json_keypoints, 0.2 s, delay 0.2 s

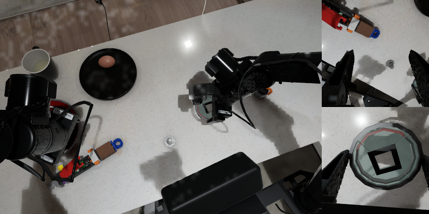R 323 -176 79, 10 23 -97, 89 -46 -1, 88. L 360 199 221, 21 -8 -97, 67 -71 21, 66. Camera 186 51 718, 29 -13 -95, -41 -91 0
{"right": {"points": [310.2, -203.7, 194.6, 274.9, -151.4, 79.3, 370.5, -200.8, 77.8]}, "left": {"points": [335.0, 208.7, 338.3, 389.3, 168.4, 230.3, 331.5, 229.4, 212.6]}}

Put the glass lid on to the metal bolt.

{"right": {"points": [298.1, -142.3, 200.1, 275.3, -101.3, 84.7, 337.0, -125.6, 83.0]}, "left": {"points": [335.0, 208.8, 338.5, 389.5, 168.4, 230.5, 331.3, 229.7, 212.8]}}
